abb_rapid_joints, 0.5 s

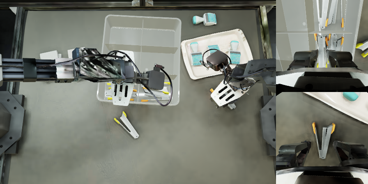R joints -25 -7 55 -3 42 31, 89 -267 18, 0 0 -100, 60 -80 0, 51. L joints 10 20 9 13 59 11, 127 55 58, 18 -3 -98, -98 8 -18, 17. Camera -120 -1 850, 26 2 -97, 1 -100 -1
T_ROB_R: MoveAbsJ [-24.8,-7.3,55.2,-2.6,42.1,30.9], vmax, fine, tool0;
T_ROB_R: g_MoveTo 50.8;
T_ROB_L: MoveAbsJ [10.4,19.6,8.8,12.7,59.0,11.3], vmax, fine, tool0;
T_ROB_L: g_MoveTo 17.3;

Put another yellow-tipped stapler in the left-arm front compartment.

T_ROB_R: MoveAbsJ [-25.1,-6.8,56.1,-2.9,40.7,30.4], vmax, fine, tool0;
T_ROB_R: g_MoveTo 0.0;
T_ROB_L: MoveAbsJ [11.0,19.7,10.4,13.0,57.8,10.3], vmax, fine, tool0;
T_ROB_L: g_MoveTo 34.2;
